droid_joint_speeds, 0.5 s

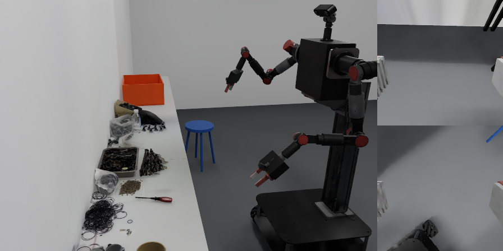R joints 122 -46 -79 -103 28 119 30, 422 -599 277, 31 -26 -91, -63 -77 1, 70. L joints -79 -89 103 -101 17 44 -20, 548 396 81, 75 2 -67, 0 -100 -2, 70. Torso joints 661. Base. Camera 1075 1733 872, -14 -93 -34, -99 15 0

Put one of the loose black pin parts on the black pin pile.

[0.00, 0.00, 0.00, 0.00, 0.00, 0.00, 0.00, 0.00, 0.00, 0.00, 0.00, 0.00, 0.00, 0.00, 0.00, 0.00, 0.000, 0.050, 0.008, 0.073]
